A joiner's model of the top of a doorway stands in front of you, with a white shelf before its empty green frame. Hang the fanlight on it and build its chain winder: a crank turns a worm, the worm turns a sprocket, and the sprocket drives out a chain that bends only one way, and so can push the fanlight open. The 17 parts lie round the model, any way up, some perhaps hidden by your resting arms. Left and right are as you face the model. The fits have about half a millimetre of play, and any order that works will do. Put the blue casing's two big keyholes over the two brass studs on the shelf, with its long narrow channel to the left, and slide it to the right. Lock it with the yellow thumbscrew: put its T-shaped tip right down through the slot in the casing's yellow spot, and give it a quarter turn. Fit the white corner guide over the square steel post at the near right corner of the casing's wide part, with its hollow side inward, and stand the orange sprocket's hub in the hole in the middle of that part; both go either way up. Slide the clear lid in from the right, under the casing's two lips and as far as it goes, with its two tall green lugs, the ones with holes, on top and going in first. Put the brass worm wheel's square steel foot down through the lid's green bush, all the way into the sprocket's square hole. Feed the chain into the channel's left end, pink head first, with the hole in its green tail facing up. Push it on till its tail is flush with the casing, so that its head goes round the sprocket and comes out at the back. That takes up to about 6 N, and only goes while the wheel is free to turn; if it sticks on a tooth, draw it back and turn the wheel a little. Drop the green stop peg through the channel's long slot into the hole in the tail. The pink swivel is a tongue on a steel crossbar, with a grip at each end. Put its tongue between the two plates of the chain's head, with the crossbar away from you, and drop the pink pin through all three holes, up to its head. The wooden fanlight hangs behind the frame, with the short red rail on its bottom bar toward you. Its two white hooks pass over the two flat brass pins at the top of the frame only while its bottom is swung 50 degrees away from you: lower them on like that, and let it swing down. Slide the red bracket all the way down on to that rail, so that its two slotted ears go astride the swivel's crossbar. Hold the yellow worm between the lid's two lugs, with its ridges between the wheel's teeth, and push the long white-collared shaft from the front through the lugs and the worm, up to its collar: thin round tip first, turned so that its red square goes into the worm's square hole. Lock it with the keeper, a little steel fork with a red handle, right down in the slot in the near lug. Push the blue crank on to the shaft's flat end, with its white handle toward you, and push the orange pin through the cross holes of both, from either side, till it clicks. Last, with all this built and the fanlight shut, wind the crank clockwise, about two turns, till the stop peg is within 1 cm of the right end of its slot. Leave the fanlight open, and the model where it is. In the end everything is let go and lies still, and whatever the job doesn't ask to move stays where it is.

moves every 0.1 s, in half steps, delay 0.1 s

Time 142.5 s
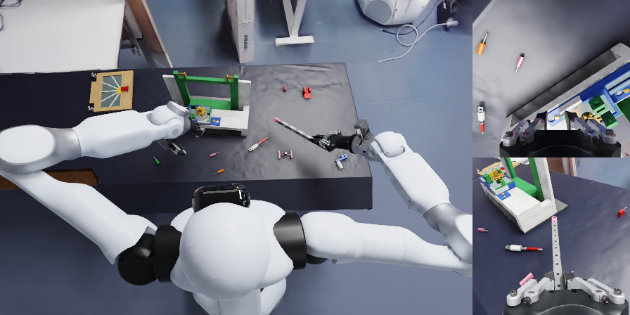C570 R563761365435567536562519576012e632674258 L462752373519592535425491565026e383635303

R453490492498488500490 L498496498492508503500e536460503
R441492489498482498490 L501496486486516505500e550448507
R423488485498478500490 L497492492487518509500
R453492492498488500490 L494496497491508505500
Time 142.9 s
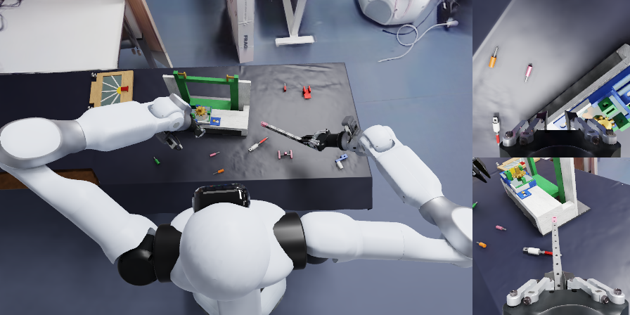C570 R552759363432568528553520582012e632676263 L462751370519595525432495573026e390628305

R455494492498486500490 L498498496492508503500e544464506
R441496490498482500490 L501498488486514503500e559454510
R425492489498478500490 L497494492485518507500
R455494492500486500490 L494496501493510505500
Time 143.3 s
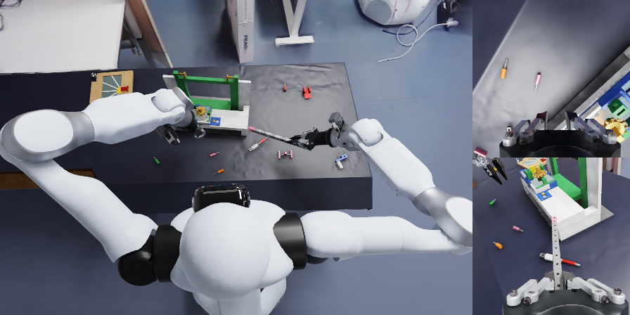C570 R541758361429568518543522587012e632678270 L463751367519597513440501580026e398623306

R452494494500488502490 L500496498492510503500e548472506
R440498492498484500490 L503498486486516503500e563468510
R425494489498478502490 L497494494486518505500
R454494494500486502490 L494496499492508501500
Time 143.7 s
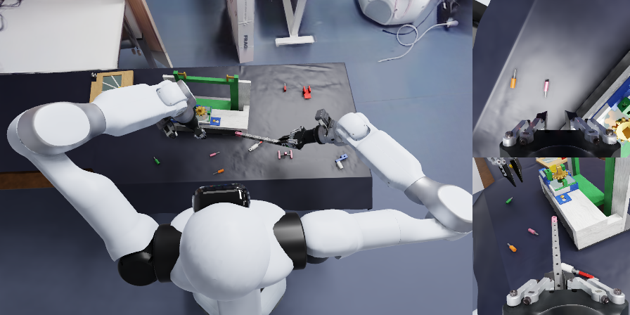C570 R531757359427568511535523591012e631680278 L464751364519598504448506585026e406619308

R458500498500488500490e493524535 L498498498492508501500e541486508
R444500497498482500490 L501500488486516501500e551486515
R424496493498478504490 L497496494486518503500
R458500500500488502490 L496498502492508501500
